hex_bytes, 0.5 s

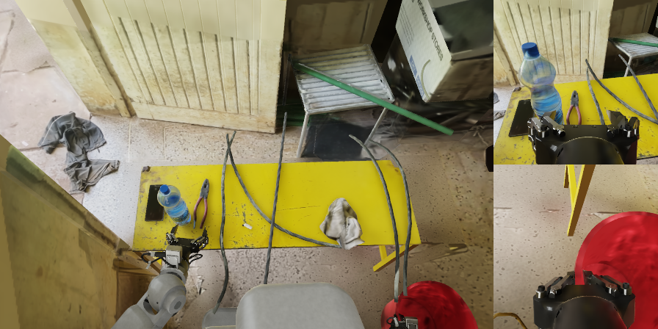R 595 1626 144, 16 85 50, 99 -16 -4, 13. L -204 1146 374, 8 58 81, 99 2 -10, 88. Camera 1912, -2 88 47, 100 2 0

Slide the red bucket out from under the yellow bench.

74C3F36A08E782F69EFFF800800800800800800000
